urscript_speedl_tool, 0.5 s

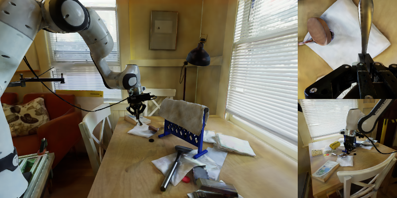R -73 323 911, 8 99 14, -95 12 -28, 8. Camera 430, 0 21 98, 100 -1 0

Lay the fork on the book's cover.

speedl(in_tool([-0.112, -0.035, 0.013, 0.02, -0.04, -0.30]), a=5)
rq_move(254)
